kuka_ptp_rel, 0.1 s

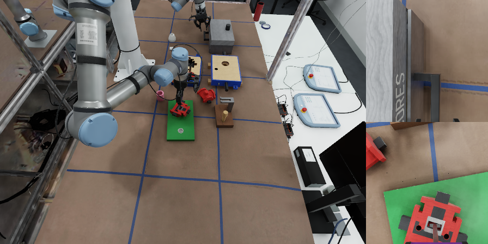R joints 41 -90 122 -83 117 66, 367 -386 139, 0 0 -100, -10 -99 0, 65. L joints -47 -96 -107 -111 -110 31, 503 420 116, 24 0 -97, -97 -2 -24, 42. Camera 421 -1147 986, -3 58 -82, 100 6 1

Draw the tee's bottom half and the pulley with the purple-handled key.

R: PTP_REL {A1 0.02, A2 0.02, A3 -0.01, A4 -0.04, A5 0.00, A6 -0.14}
R: GRIP(24.1)
L: GRIP(41.6)
